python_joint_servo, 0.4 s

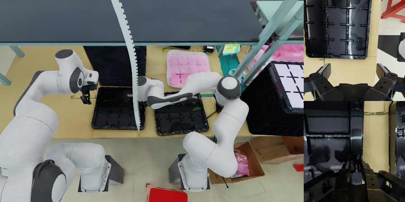R joints 141 -76 -102 -128 -87 107 44, 404 11 44, 1 -1 -100, -3 -100 1, 20. L joints -1 -40 1 -152 -1 112 44, 332 299 320, -1 -2 -100, -100 -1 1, 85. Camera -156 -26 1135, 49 -2 -87, -2 -100 1
right.servo_j([2.463, -1.334, -1.776, -2.225, -1.517, 1.859, 0.759])
right.gripper.move(0.020)
left.servo_j([-0.015, -0.698, 0.014, -2.661, -0.017, 1.952, 0.772])
left.gripper.move(0.085)

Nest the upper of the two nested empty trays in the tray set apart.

right.servo_j([2.463, -1.335, -1.777, -2.225, -1.519, 1.860, 0.759])
right.gripper.move(0.040)
